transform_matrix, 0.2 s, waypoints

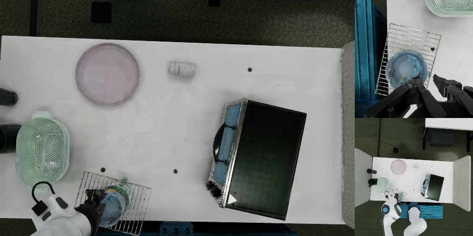R 264 243 214, 0 1 -100, 100 0 0, 25. Camera 504 28 935, 4 -2 -100, 2 -100 3
matrix: 0.001 1.000 -0.004 0.264 1.000 -0.001 0.006 0.243 0.006 -0.004 -1.000 0.214; gripper: 0.025

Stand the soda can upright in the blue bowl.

matrix: 0.095 0.995 -0.004 0.280 0.995 -0.095 0.006 0.249 0.006 -0.004 -1.000 0.216; gripper: 0.026
